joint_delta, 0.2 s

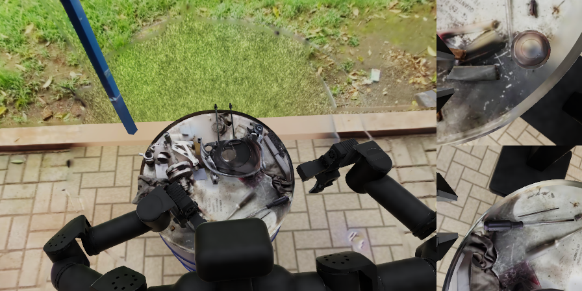R joints -31 -78 38 -119 -6 16 83, 356 -302 149, -10 29 -95, 95 32 0, 38. L joints -43 51 -72 -129 -33 18 -90, 296 123 51, -5 -4 -100, -59 81 0, 33. Camera -31 24 1245, 46 -2 -89, -8 -100 -2

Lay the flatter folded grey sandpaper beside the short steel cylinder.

R500500500500500500500501 L472498456483508529513501
